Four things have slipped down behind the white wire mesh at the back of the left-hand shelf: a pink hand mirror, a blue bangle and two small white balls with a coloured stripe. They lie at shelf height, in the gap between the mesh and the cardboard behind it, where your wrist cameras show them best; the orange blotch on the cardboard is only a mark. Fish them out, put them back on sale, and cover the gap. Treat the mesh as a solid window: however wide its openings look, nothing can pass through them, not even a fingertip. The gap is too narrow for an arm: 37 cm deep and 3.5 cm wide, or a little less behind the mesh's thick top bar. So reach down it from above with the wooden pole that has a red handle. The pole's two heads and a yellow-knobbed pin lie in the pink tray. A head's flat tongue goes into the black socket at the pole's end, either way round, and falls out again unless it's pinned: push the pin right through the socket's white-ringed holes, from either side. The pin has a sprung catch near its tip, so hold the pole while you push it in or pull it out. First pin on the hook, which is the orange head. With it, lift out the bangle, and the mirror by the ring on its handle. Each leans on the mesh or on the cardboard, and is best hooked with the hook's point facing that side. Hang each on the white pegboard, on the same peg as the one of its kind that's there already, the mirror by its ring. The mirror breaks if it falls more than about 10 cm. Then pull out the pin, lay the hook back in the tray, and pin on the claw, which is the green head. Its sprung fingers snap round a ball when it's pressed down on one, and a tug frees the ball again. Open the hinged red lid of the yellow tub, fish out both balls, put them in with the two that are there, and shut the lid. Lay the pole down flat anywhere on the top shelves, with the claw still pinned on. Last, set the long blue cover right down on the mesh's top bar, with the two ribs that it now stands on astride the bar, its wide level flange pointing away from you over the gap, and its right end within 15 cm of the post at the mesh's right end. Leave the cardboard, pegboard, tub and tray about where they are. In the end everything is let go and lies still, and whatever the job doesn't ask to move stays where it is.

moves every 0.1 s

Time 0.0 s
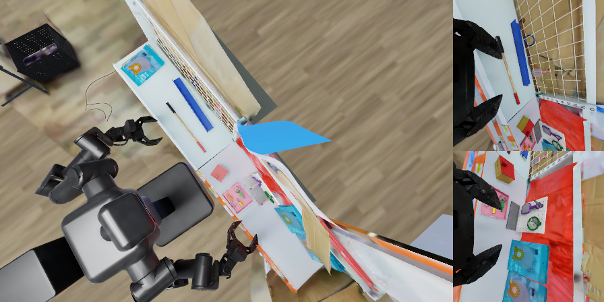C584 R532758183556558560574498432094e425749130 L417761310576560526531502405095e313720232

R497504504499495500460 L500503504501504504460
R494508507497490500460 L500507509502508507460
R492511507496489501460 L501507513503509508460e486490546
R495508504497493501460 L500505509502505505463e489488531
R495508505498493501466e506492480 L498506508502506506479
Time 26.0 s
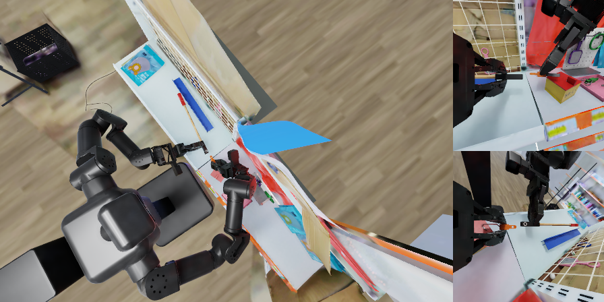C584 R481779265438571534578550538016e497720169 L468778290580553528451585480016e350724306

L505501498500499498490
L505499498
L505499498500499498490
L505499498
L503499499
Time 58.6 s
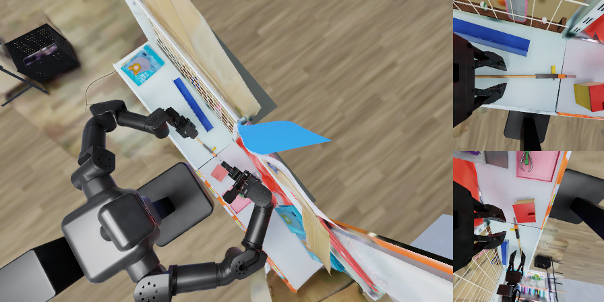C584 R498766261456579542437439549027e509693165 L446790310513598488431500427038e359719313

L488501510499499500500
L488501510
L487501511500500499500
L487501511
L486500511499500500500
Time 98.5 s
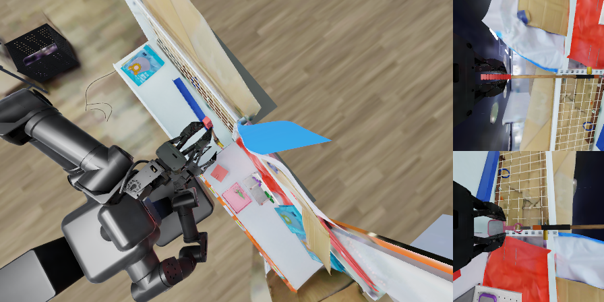C584 R485755281568509573573499432035e456751149 L489641284567526570428500569015e375614288

hold
R506500505500503500500
R510499510500504500500
R507498509
R506498507500502500500
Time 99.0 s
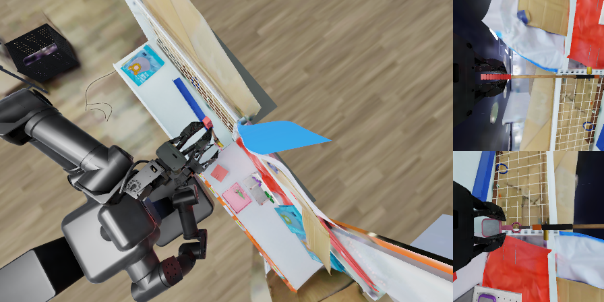C584 R488755283571509570571499429035e455752153 L489641284567526570428500569015e375614288

R506500507
R506499508e509498510
R504499505e511497507
R503498504
R503500503
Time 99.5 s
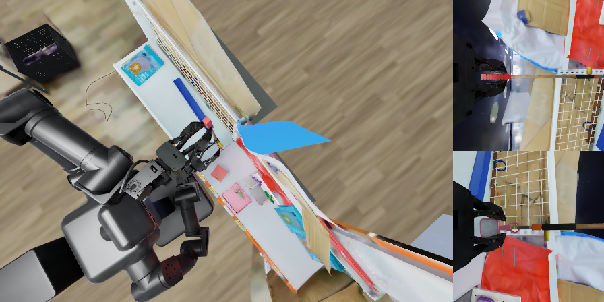C584 R490755286571510569570499428035e457751156 L489641284567526570428500569015e375614288

R504500504
R504499505
R503499504e510497506
R502499503e511496505
R502498502
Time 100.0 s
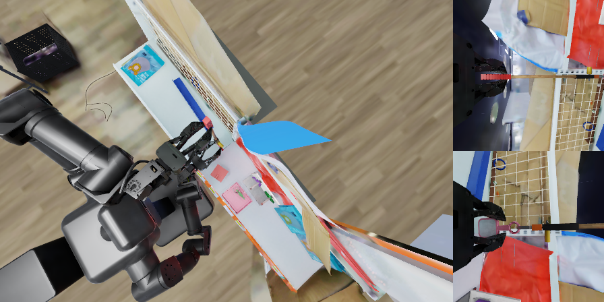C584 R492755287571510569570500428035e460750158 L489641284567526570428500569015e375614288

R501499501500500499464
R500500500500500500464
R499500501500500500474
R499500501500500500485
R499499500500500499485
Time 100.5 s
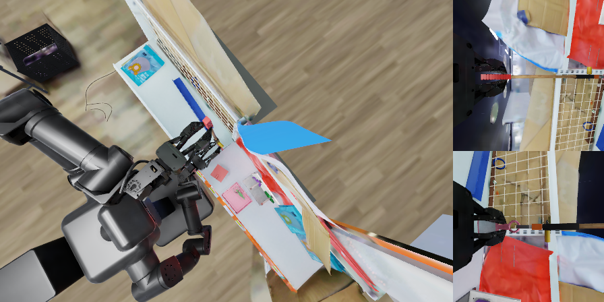C584 R492755288572510569569500428016e460750158 L489641284567526570428500569015e375614288

R500499500500500499485
hold
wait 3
L500505500
L500510500
L500512500499500502490
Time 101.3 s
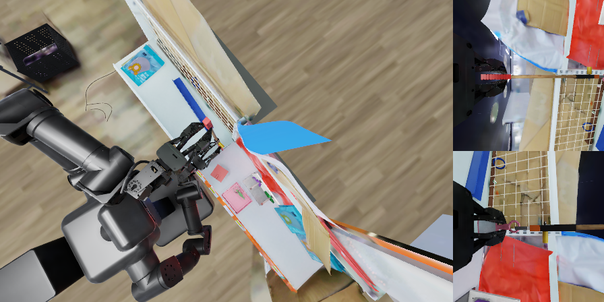C584 R492755288572509569569499428016e460750158 L489643284567526570428500569015e376615288

L500510501498500503490
Re508497501 L500503501497500503490
Re510496502 L500497500496500504490
L501490499497500502490
L501485499
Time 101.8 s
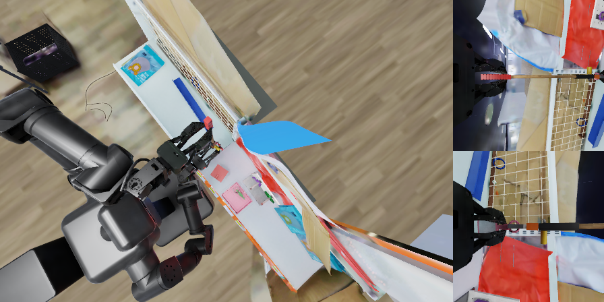C584 R492755288572509569570499428016e463749159 L489642284565533569428499569015e376615288

L500485500
L500484500
L500484500
Re508497502 L500488499
R502501494e510496497 L500489499
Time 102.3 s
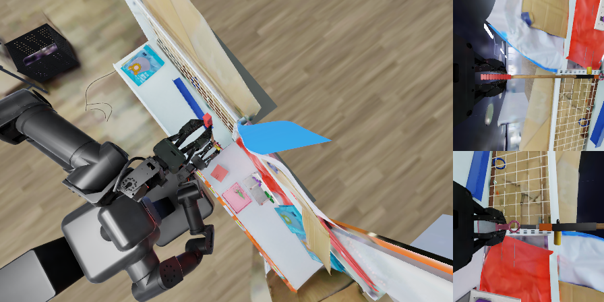C584 R492755287572509569569499428016e464749158 L489636284565533568428499569015e375614287

R506499490 L499489500500500501490
R507500487500501500490 L499487500
R507501487 L500486499
R507501486500502500490 L500486499
R507501486 L499486500
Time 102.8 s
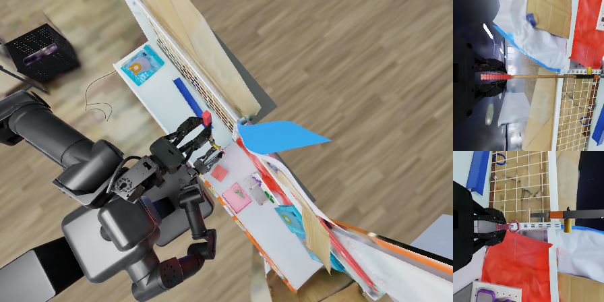C584 R495756281573509568568499427016e467748153 L489630284565534568428499569015e374614286

R506501486 L499487500
R505500491 L500492499
R505501491500501500490 L496495503
R505500489 L492496508501501501490
R507501486500501501490 L490494511502501500490
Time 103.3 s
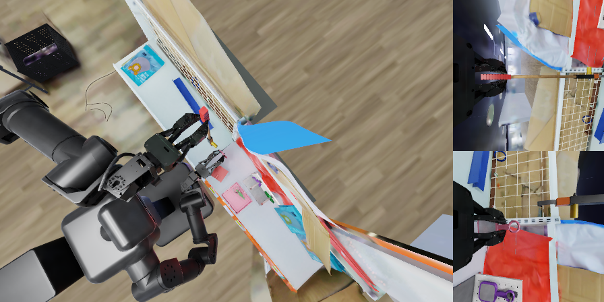C584 R498756275574509567567499426016e468747148 L487626286565533568428498570015e372614287

R508501486500502501490 L490495511
R507500486 L490496510502501500490
R507501487 L491495510
R507501486500501500490 L491495511502501500490
R504501491e496501492 L494497507
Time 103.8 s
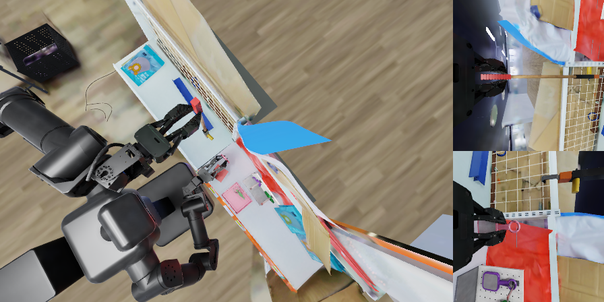C584 R501756269575509566566499425016e469745142 L483624291566531568429496571015e367617290

R504500491e495501492 L494498507501500500490
R505501489500501500490 L492497508502501501490
R507501486 L490495511502501500490
R507501486500502500490 L490495511502501500490
R508500486 L491496510502501500490
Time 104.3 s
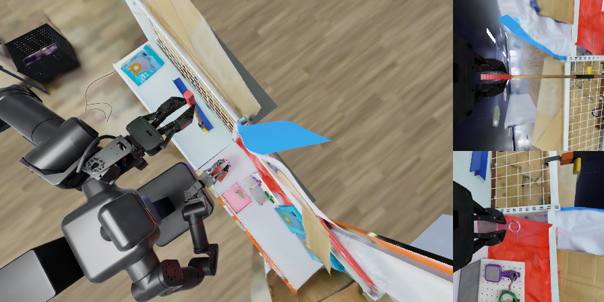C584 R504757263576509564564499423016e468745137 L479622295567529568431493572015e363619293

R507500487 L491496510502501500490
R507501486500501500490 L491496510502501500490
R504501491 L494497507
R504501491 L494497507502500500490
R506500489500501500490 L492497509
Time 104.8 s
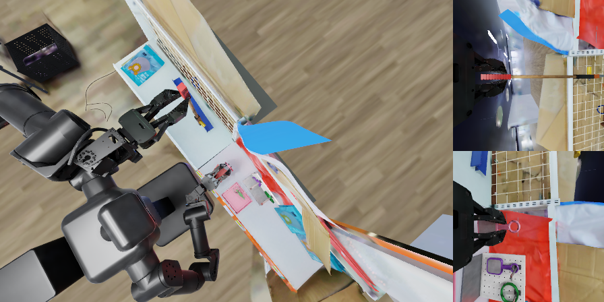C584 R506757258577509563563499423016e469743133 L476620299568526568431490572015e360622295

R507501487 L490496510502501500490
R506500486500501500490 L490495510
R507501486e495498488 L490496510502501500490
R507501486500502500490e494498488 L491495511502501500490
R507501485 L491496511502501500490
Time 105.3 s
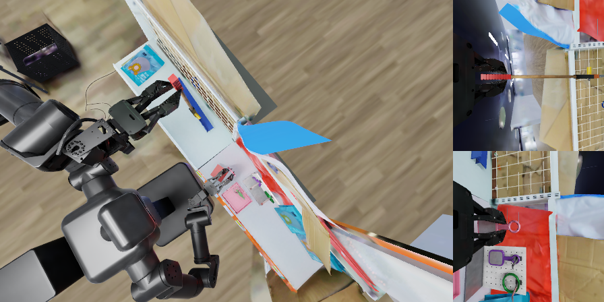C584 R510757251579509561562499421016e468741126 L471618305569524568433487573015e355626298

R503500492 L494497507
R504500492 L494497507501501500490
R505500489 L492496509502501500490
R507501486500501500490 L490495511502500500490
R507501486 L490496510502501500490
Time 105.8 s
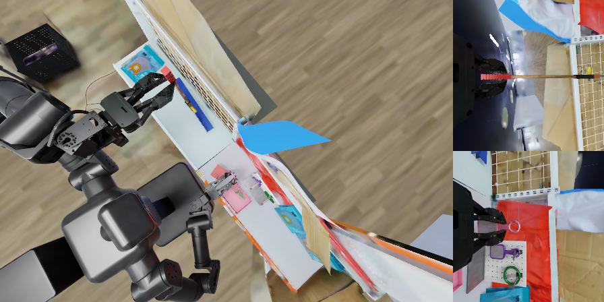C584 R512758245579509560561499421016e469738122 L467617309570522568434484574015e352629300

R507501486500502500490 L490495511
R507501486 L490495511502501500490
R506501487 L490495511
R504501492 L494497507
R505501492e495498493 L494497507501500500490
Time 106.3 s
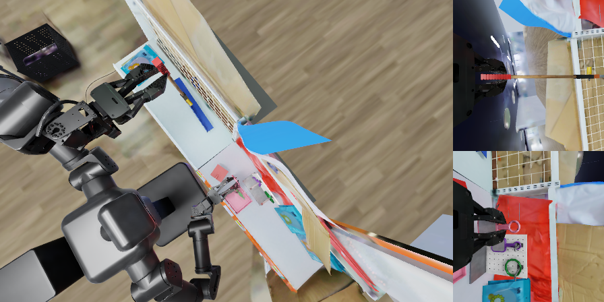C584 R515758240580509559559499420016e469735118 L463615313571520567435482574015e349633303

R506501490500501500490e495497491 L492497509503501500490
R508502486 L490495511
R508501487 L490496511502501500490
R509502487 L490495511
R508502487499501500490 L490495511502501500490
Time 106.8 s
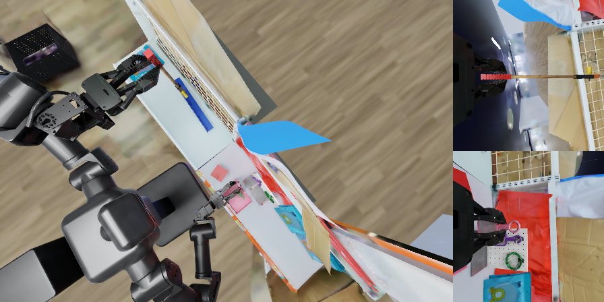C584 R519759234581509558558499419016e469732113 L458613318572518567437479575015e346636304

R508502488 L490495510
R509502489 L490495510502501499490
R510503490 L490494510
R511504489 L490495510502501500490
R511503490 L490494510503501500490
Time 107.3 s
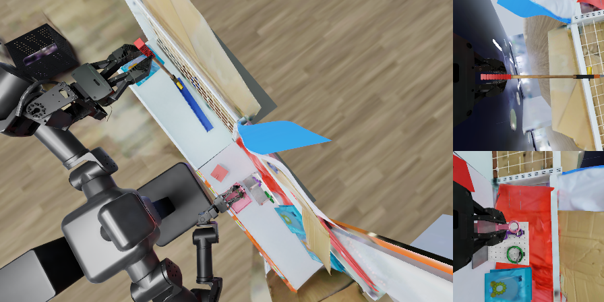C584 R524760228581509557558499418016e470729110 L454611324574515566438476575015e344640306

R511503490e497496494 L489494510
R511503490e496497494 L489495510502501499490
R511505488 L490494510502501499490
R506503493 L494496505
R502501497 L495496506501501500490
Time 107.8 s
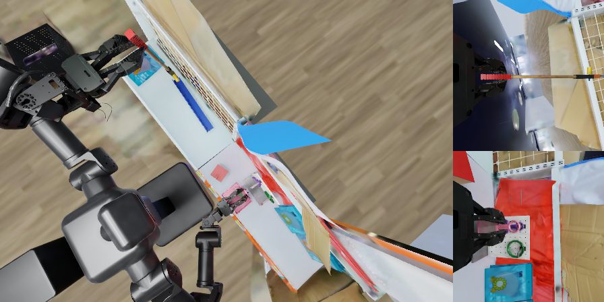C584 R528761224581509557558499418016e469727107 L450609328575513565439473575015e343643307

L493496510502501500490
L491495513502501500490
L492495512
L492494513502501500490
L493495511
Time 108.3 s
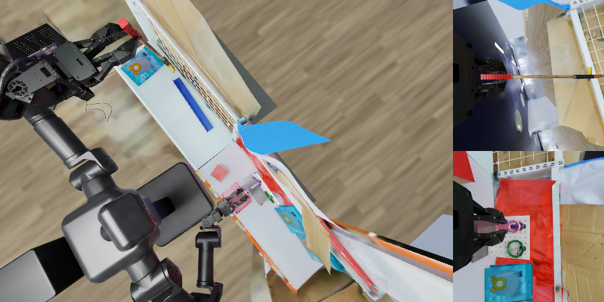C584 R528761224581509557558499418016e469727107 L447607334576512564441470575015e342646308

L497496512
L501497513501500500490
L503499514
L503499514501501501490
L503498515
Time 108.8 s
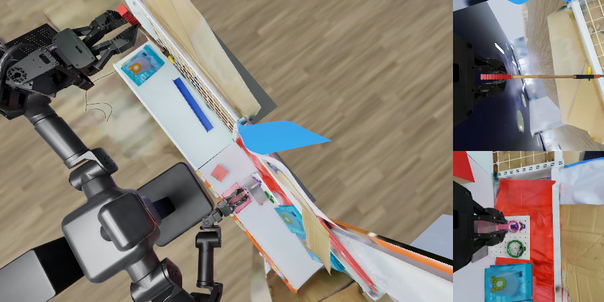C584 R528761224581509557558499418016e469727107 L447606340576510564442468575015e342646309

L502499510
L505501508
L508500509
L510500511500499501490
L511500511
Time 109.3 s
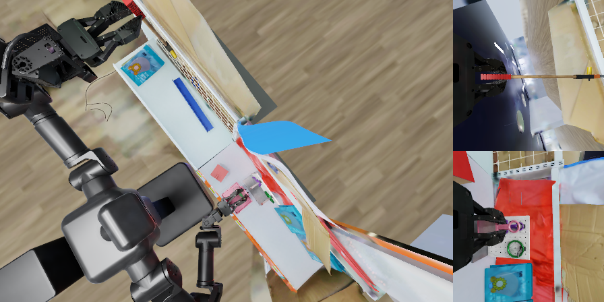C584 R528761224581509557558499418016e469727107 L450605345576511564442468575015e344645309

L511501511499500501490
L510502512
L510501511499499501490
L507502507
L506502506
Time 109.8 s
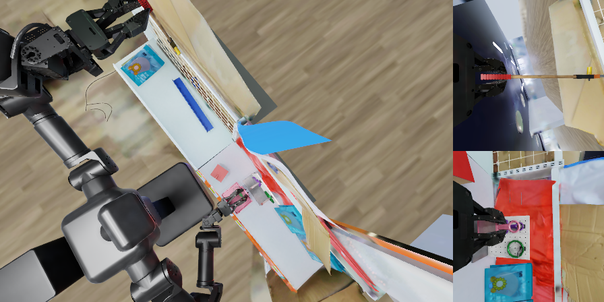C584 R528761224581509557558499418016e469727107 L455605349576512564442468575015e347643309

L507501508
L508502508499500501490
L507502507
L506501506
L506502506
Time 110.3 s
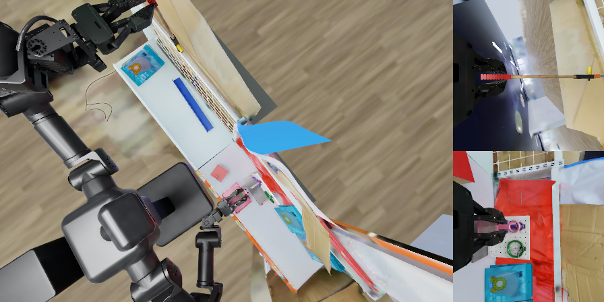C584 R528761224581509557558499418016e469727107 L458604353576513564442468575015e349641309

L506502505500500501490
L505502505
L504501505
L504501505499499501490
L505501504
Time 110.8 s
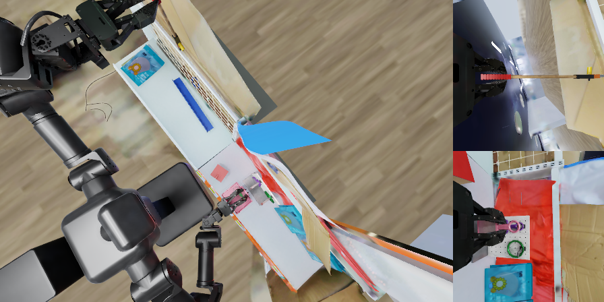C584 R528761224581509557558499418016e469727107 L460604355576514564442468575015e350640309

L505502504
L504502505
L504502504
L504501504
L504501504
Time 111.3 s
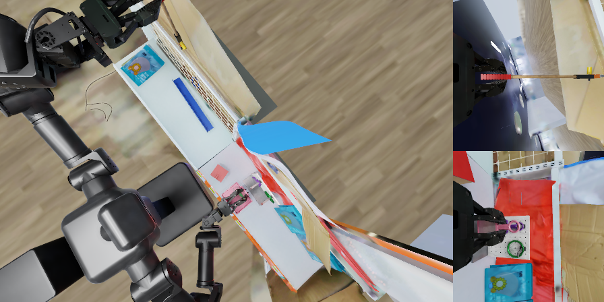C584 R528761224581509557558499418016e469727107 L462604356575514564442468575015e351639309

L504501504
L504502504
L503502503
L502502502
hold
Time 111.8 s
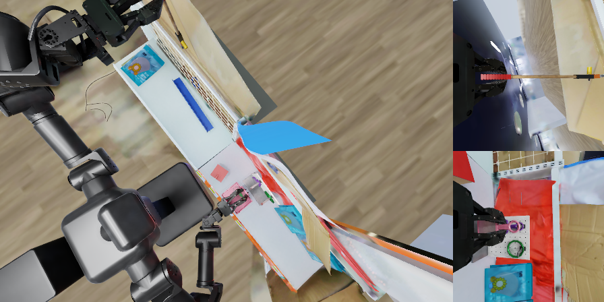C584 R528761224581509557558499418016e469727107 L463605357575514564442468575015e352639309

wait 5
R503500502 L502504504499499501490
R505500504 L503508508498499502490
R507499506 L504511509
R506498505 L503508507
R505498504 L503509507498500501490
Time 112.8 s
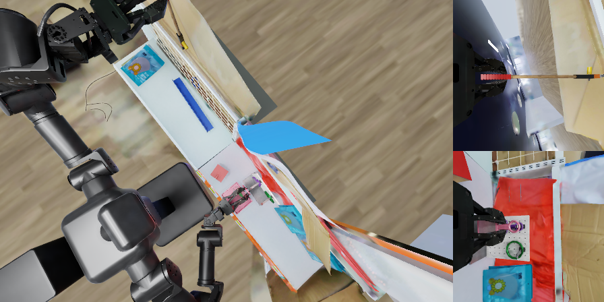C584 R530761226581510558558499418016e470728108 L465608361574517565442468575015e353639309

R505500504501499500490 L503511508497500501490
R506500504 L503512511497499501490
R507500503 L503511511497499501490
R504499503 L502508508
R504500503 L502508507498499500490
